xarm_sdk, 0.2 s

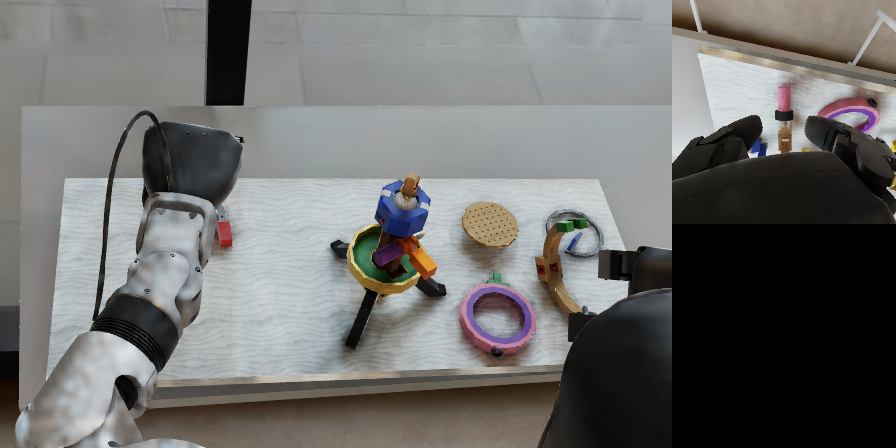R 283 -188 107, 42 11 -90, -27 96 -1, 37, tips -21 76 125, -20 121 117, -53 60 56. L 407 185 116, 34 -6 -94, 87 -36 34, 30, tips 3 64 128, 3 101 132, 42 40 58. Camera -135 202 780, 61 -16 -78, -8 -99 14
right.set_servo_cartesian([283.2, -187.7, 106.8, -179.7, 25.9, -164.0])
right.set_gripper_position(332)
right.move_thumb(-21.4, 76.3, 124.7)
right.move_index(-20.2, 121.2, 116.8)
right.move_middle(-53.4, 59.9, 56.5)
left.set_servo_cartesian([406.8, 185.3, 116.0, 159.9, -3.9, 68.8])
left.set_gripper_position(270)
left.move_thumb(2.6, 63.6, 127.7)
left.move_index(2.5, 101.4, 131.5)
left.move_middle(42.3, 40.4, 58.4)

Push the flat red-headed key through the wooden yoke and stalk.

right.set_servo_cartesian([283.4, -187.8, 107.1, -179.6, 26.0, -164.0])
right.set_gripper_position(300)
right.move_thumb(-21.4, 75.9, 124.8)
right.move_index(-20.5, 122.0, 117.0)
right.move_middle(-53.3, 59.9, 56.4)
left.set_servo_cartesian([413.1, 187.5, 109.4, 157.7, 0.1, 69.9])
left.set_gripper_position(233)
left.move_index(2.7, 102.1, 131.7)
